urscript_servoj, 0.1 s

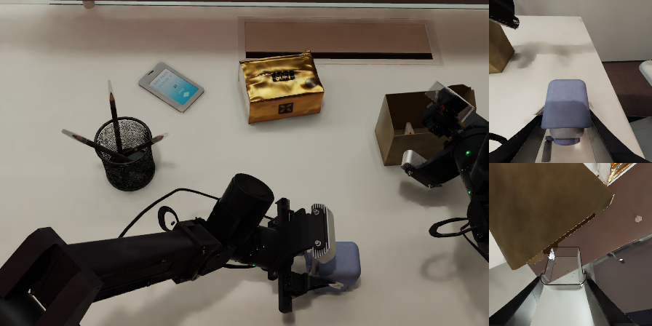R joints -2 105 63 27 -3 -144, 547 -310 176, 96 3 -29, 15 81 56, 55. L joints -41 124 76 9 39 29, 331 -130 52, 2 -88 -48, -100 -3 2, 57. Camera 27 4 866, 50 0 -87, 5 -100 3
servoj([-0.0273, 1.8266, 1.0926, 0.4694, -0.0592, -2.5204]) # right
rq_move(94) # right
servoj([-0.7133, 2.1566, 1.3269, 0.1501, 0.6793, 0.5093]) # left
rq_move(90) # left

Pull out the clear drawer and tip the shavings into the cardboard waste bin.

servoj([-0.0341, 1.7670, 1.0303, 0.5400, -0.0724, -1.9932]) # right
rq_move(126) # right
rq_move(124) # left
